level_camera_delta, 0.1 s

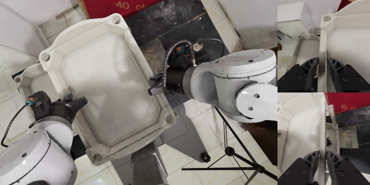R 45 441 59, -50 85 17, 81 38 44, 18. L -231 440 2, -30 84 44, 88 7 47, 22. Camera 767, 0 100 4, 100 0 0

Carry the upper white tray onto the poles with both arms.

R524510503500499498482 L523509504500501499478
